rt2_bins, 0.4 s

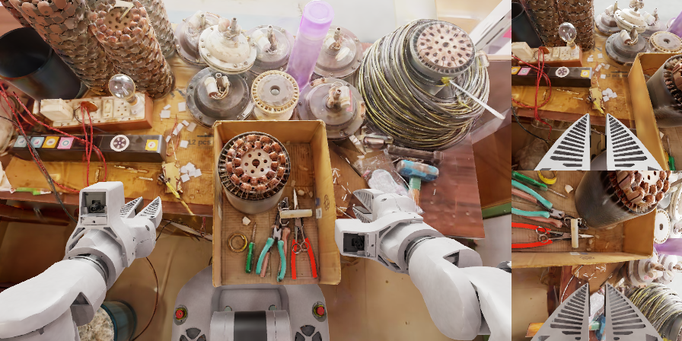R 564 -229 177, 47 -1 -88, 88 2 47, 25. L 566 203 183, 53 0 -85, 1 -100 0, 26. Camera 442 -5 792, 30 -2 -95, -2 -100 1

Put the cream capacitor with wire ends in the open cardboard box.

0 130 95 125 129 128 128 198 128 128 128 128 128 128 194
